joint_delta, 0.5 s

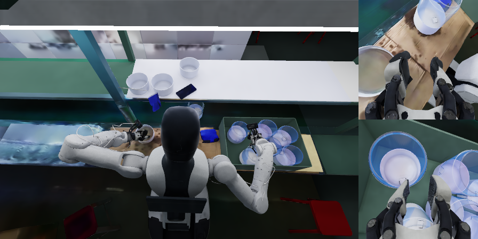R joints -131 -48 153 -118 -34 -29 50, 326 -550 260, 78 -1 -63, 19 -95 24, 34. L joints 89 32 -50 -128 10 -29 21, 284 253 256, 37 -74 -56, -75 -59 29, 33. Camera -184 -25 1356, 49 3 -87, 3 -100 -1

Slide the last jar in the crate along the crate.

R530549439523395497433501 L500500500500500500500501
